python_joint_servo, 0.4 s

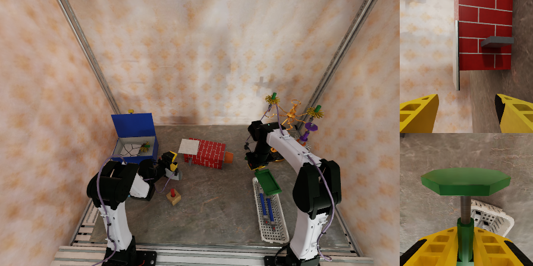R joints 14 113 99 -77 -1 -2, 358 -210 130, -2 0 -100, 29 -96 -1, 14. L joints -2 114 32 70 29 91, 423 180 86, 80 -57 -18, -19 4 -98, 61. Camera -86 24 823, 69 3 -72, 4 -100 -1
right.servo_j([0.250, 1.968, 1.727, -1.343, -0.009, -0.043])
right.gripper.move(0.014)
left.servo_j([-0.042, 1.987, 0.552, 1.221, 0.505, 1.597])
left.gripper.move(0.061)

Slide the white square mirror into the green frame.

right.gripper.move(0.000)
left.servo_j([-0.055, 2.029, 0.583, 1.314, 0.507, 1.595])
left.gripper.move(0.060)
